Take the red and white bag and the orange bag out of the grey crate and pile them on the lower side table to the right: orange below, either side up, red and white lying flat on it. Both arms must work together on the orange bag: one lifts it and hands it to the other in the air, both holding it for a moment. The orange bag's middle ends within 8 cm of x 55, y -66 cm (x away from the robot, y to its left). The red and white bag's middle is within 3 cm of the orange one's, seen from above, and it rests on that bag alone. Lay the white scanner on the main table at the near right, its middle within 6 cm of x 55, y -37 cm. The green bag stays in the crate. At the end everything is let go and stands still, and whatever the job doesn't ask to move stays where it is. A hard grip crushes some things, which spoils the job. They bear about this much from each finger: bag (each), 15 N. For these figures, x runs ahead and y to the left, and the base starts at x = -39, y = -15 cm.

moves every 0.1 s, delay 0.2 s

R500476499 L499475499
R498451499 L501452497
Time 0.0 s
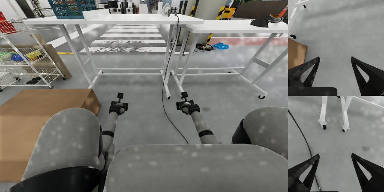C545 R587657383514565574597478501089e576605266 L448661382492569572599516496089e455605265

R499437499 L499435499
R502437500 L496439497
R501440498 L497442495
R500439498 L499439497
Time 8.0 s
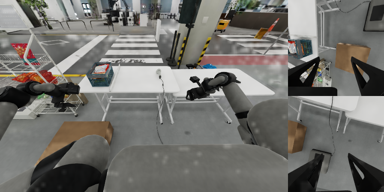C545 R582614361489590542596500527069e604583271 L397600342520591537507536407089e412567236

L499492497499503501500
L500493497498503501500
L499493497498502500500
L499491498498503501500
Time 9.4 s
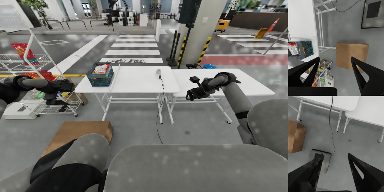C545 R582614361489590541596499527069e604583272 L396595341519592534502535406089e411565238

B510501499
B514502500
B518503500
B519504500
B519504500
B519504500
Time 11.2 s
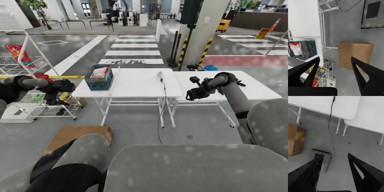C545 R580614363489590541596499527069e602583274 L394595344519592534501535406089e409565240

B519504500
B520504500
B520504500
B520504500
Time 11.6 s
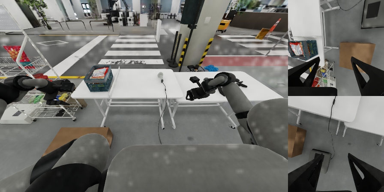C545 R578613367489590541596499526069e600582277 L393594348520592534501535406089e407564245

B519504499
B519504500
B519504500
B519504500
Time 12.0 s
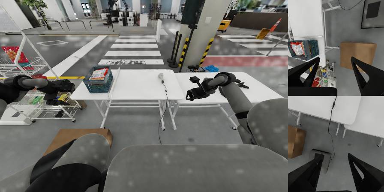C545 R579613366489590541597499526069e601582276 L393594348520592534501535406089e407564244

B519504500
B519504500
B519503500
B520503499
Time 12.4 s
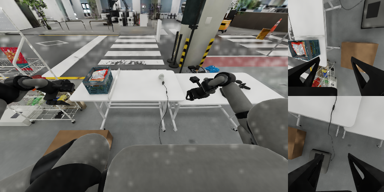C545 R580614361489590541597499526069e602582271 L394594343520592534501535406089e409565239

B520503500
B520504500
B519504500
B519504500
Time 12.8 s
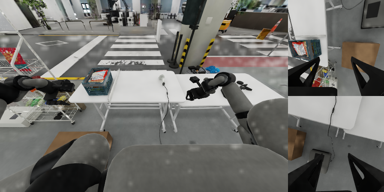C545 R584616361489590541596499527069e607585271 L399597340519592534502535406089e414567237

B519504500
B519504500
B519504500
B519504500
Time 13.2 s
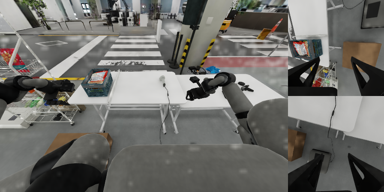C545 R582612360489590542597499526069e603580270 L396592343520592534500535406089e410563239

B519504500
B520504499
B520504499
B520504500
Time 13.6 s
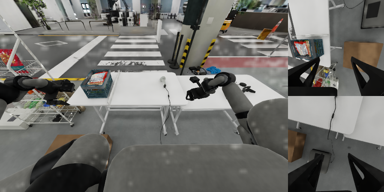C545 R581615361489590542597499526069e602584272 L395596344520592534500535406089e409566240

B519504500
B519504500
B519504500
B519503500
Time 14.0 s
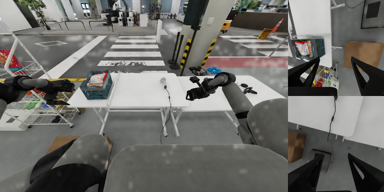C545 R580618360489590541596499526069e602587270 L394598341520592534501535406089e409569238

B519503500
B519503500
B519504500
B520504500
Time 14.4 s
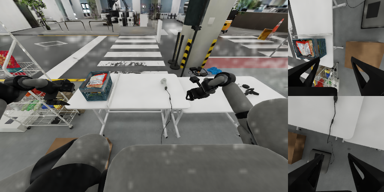C545 R579617362489590541596499527069e602586272 L394598342520592534501535406089e408568239

B520504500
B520504500
B519504500
B519504500
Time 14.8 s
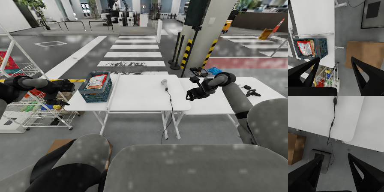C545 R580615361489590541597499526069e602584271 L394596344520592534500535406089e408566240

B519504500
B519504500
B519504500
B519504500
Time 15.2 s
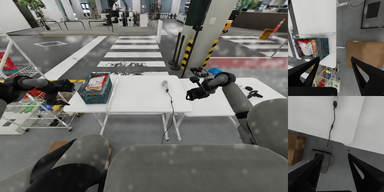C545 R583614362489590541596499526069e605583272 L397595343520592534501535406089e412565239

B519504499
B520504500
B520504500
B520503500
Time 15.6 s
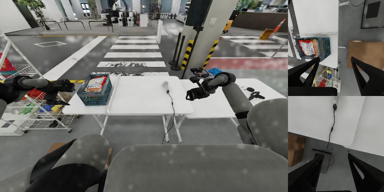C545 R579611359489590541597499526069e601580269 L393592341520592534500535406089e407562237

B519503500
B519503500
B519504500
B519504500
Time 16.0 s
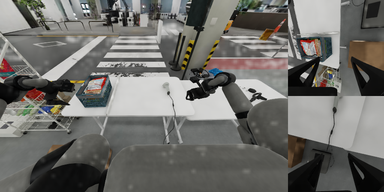C544 R583614361489590541597499526069e605583272 L397594344520592534500535406089e411565240

B519504500
B519504499
B519504499
B519504500
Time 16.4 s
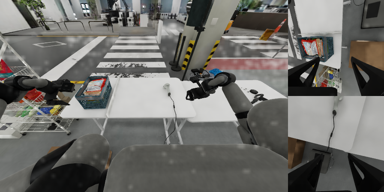C544 R583617368489590541596499527069e606586278 L398597348519592534502535406089e413568244

B520504500
B520504500
B520504500
B519504500
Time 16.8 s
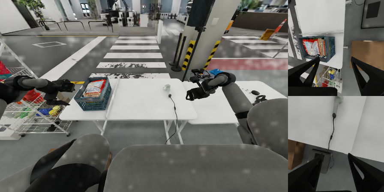C545 R580615363489590541596499526069e602584273 L394596344520592534501535406089e409566241

B519504500
B519504500
B519504500
B519504500
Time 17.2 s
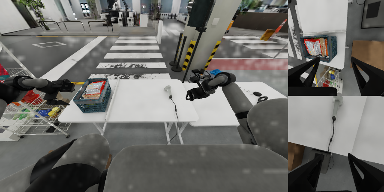C545 R579614363489590541596499527069e602583273 L394595344519592534501535406089e409565240

B519503500
B519503499
B520503500
B520504500
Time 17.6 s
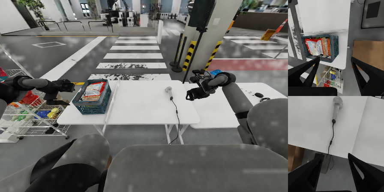C545 R581613360489590541597499526069e602582271 L395594342520592534501535406089e409564238

B520504500
B519504500
B519504500
B519504500
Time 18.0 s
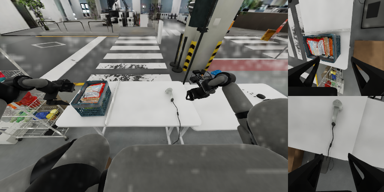C544 R580617366489590541597499526069e602586276 L394598348520592534500535406089e408568244

B519504500
B519504500
B520504499
B520504499
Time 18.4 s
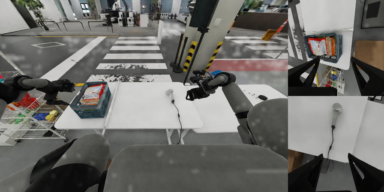C545 R578614361489590541597499526069e600583271 L393595343520592534501535406089e407565240

B520504500
B519504500
B519504500
B519504500
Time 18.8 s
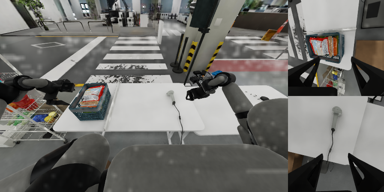C545 R580616360489590541596499526069e602585271 L394597342520592534501535406089e409567238

B519503500
B519503500
B519503500
B519504500
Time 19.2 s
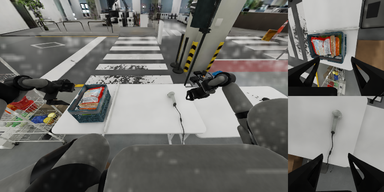C545 R583614361489590541597499526069e604583272 L397595344520592534500535406089e411565240

B519504500
B520504500
B520504500
B520504500
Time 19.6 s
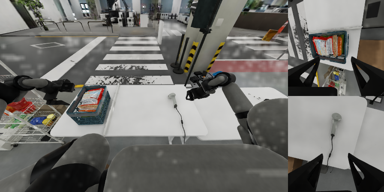C546 R583616360490590542597499525069e604585270 L397597343520592534500535406089e410567239

B520504499
B519504500
B519504500
B519504500
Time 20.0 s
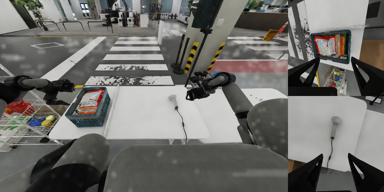C545 R581616360489590541597499526069e603584270 L395596342520592534500535406089e409567239

B519504500
B519504500
B519504500
B519504500
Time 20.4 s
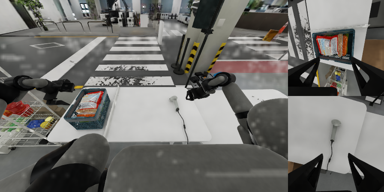C545 R580615363489590541596499527069e603584273 L394596343519592534501535406089e409566240

B519503500
B519503499
B520503499
B520504500
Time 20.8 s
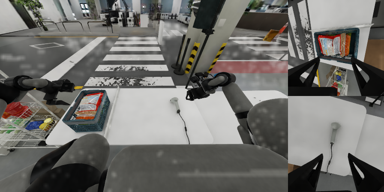C544 R581613363489590541596499526069e603582274 L396594344520592534501535406089e410564241

B520504500
B515503500
B509502500
hold
